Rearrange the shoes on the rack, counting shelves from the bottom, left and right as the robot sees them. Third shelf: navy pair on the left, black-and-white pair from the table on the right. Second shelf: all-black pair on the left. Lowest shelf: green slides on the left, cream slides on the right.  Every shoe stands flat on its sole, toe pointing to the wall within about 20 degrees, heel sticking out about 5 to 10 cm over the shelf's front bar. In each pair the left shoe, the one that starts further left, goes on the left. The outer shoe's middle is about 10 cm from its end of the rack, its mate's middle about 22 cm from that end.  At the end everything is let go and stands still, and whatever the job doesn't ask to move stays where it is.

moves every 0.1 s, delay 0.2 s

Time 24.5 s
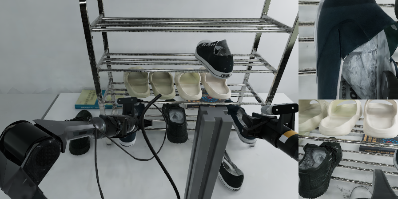C534 R573597378479523595598503521028 L485628405521558579598486484004

R524539549490511500500 L497486427492502501497
R516519533497506501500 L493494452493501503497
R509502518 L492503476495500504497
R504491507503497502500 L494509493497500504497
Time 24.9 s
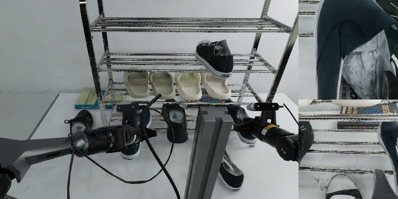C534 R580615393492541591600504507027 L488620382526560576596481481004

R509495513501498502500 L494496483498502503497
R510500514498498502500 L495495483498502502497
R515508521494498502500 L493487473497503502497
R515512522492497502500 L491472474498503502497
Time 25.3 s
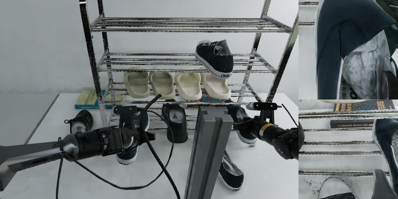C534 R583618397494541591600506504027 L487618377525562574597482482004

R516515521491498502500 L489457473500504501497
R510509513494498501500 L487441480502504501497
R505501507 L486433486504504501497
R502495503 L486428493506504501497
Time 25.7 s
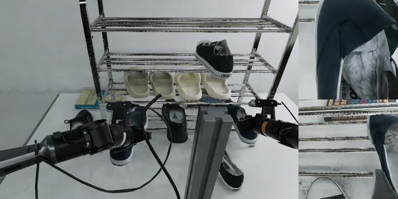C534 R588623403492549587600509505027 L484607368528563572596481479004

R501493502 L486427497507504501497
R501493502 L488431503507503501497
R502494502 L490436509507502501497
R501494502 L495449520507499502497
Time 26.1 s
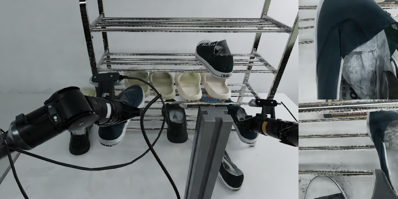C534 R588624404490551585599510505027 L479582365533558574594480473004

R501496501 L500459528506498503497
R500497500 L506472545504496504497
L508479558502494505497
L508486572501494504497
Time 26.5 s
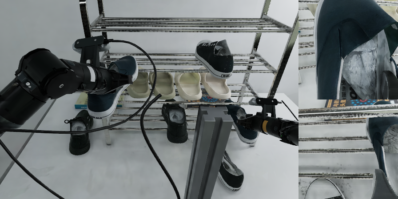C534 R589623405491550586599509505027 L475561370533551579594480473004

L507491580502494503497
L506500584501495503497
L503502582501495501497
L501503574501497500497
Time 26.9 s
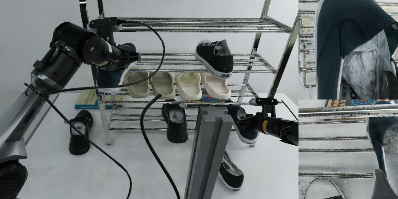C534 R589623405491550586599509506027 L477558391524554581597485482004

L500504567501498500497
L500503552
L499503540502499499497
L499508526
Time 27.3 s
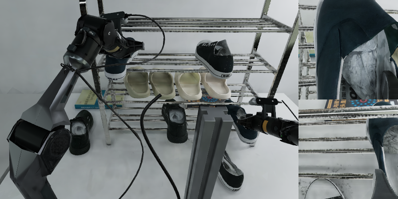C534 R589622405491550586599509506027 L478559414520555581598486486004

L500512518
L500509513
L501505510
L500500508
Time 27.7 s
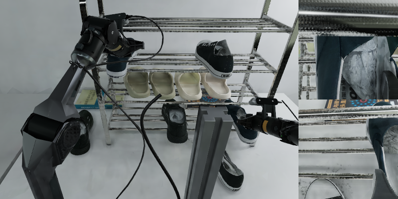C534 R589622405491550586599509506027 L477563421519556581598486487004

L500500507
L500500507
L500500507
L500500506
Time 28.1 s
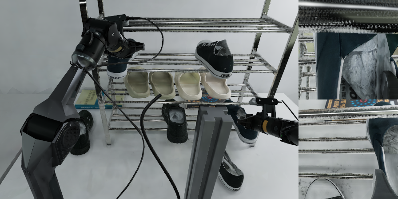C534 R589622405491550586599509506027 L478563421519556581598486487004

L500500504
L500501503
L500501502
hold
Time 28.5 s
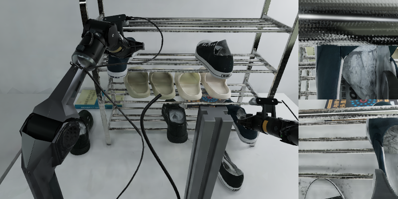C534 R589622405491550586599509506027 L477563423519554582598485487004

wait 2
R500503513
R500506525
R499511531
R499515530
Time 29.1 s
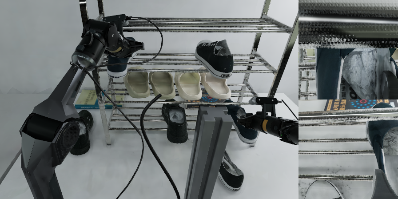C534 R589622406491550586599509506027 L477563423519554582598485487004

R498518524
R498518520
R498519516
R497519514
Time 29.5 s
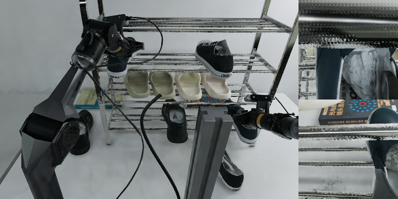C534 R589626415491550586599508505027 L477563423519554582598485487004

R496516511
R496514508
R496509505
R496505503
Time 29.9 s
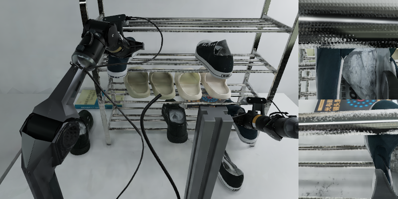C534 R589632419492551586600508504027 L477563423519554582598485487004

R496504502
R496504501
R496504501
R497503501
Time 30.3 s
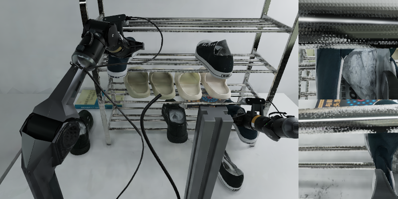C534 R589633420492550586600508505027 L477563423519554582598485487004

R497503501500500501473
R498502500500500501473
R499501500500500501487
R501502499500500500495
